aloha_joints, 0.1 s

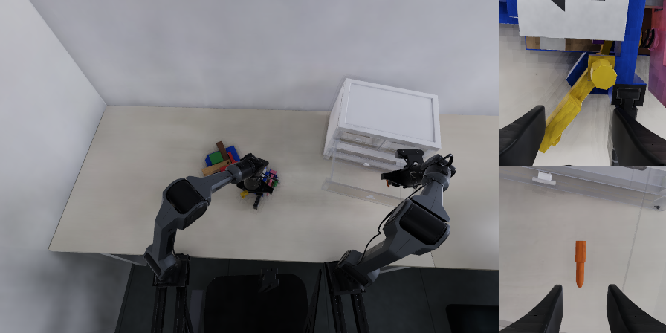R joints -46 99 -68 12 54 -42, 301 -491 138, 25 0 -97, -5 -100 -1, 32. L joints -48 117 -79 2 55 -25, 285 29 58, 4 2 -100, -34 -94 -3, 49. Camera -93 13 992, 46 2 -89, 3 -100 -1
[-0.839, 2.050, -1.377, 0.044, 0.967, -0.439, 0.50, -0.803, 1.724, -1.184, 0.217, 0.942, -0.739, 0.33]

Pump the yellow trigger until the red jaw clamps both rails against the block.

[-0.881, 2.097, -1.379, 0.008, 0.941, -0.449, 0.35, -0.803, 1.724, -1.184, 0.217, 0.942, -0.739, 0.33]
